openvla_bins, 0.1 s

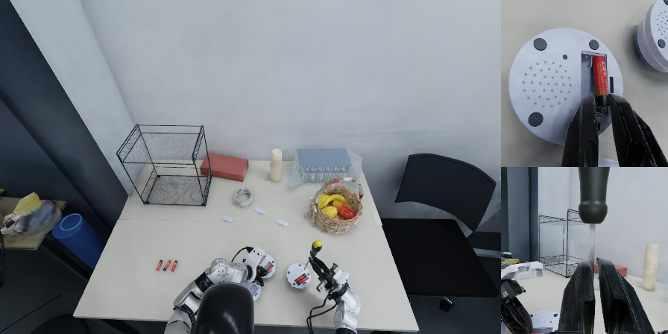R 200 302 829, -64 -75 19, 73 -51 44, 4. L 57 390 947, 63 26 73, 68 28 -68, 10. Camera 1000, -3 -69 -72

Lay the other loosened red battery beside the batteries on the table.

128 128 128 128 128 128 0 128 125 124 128 128 128 20
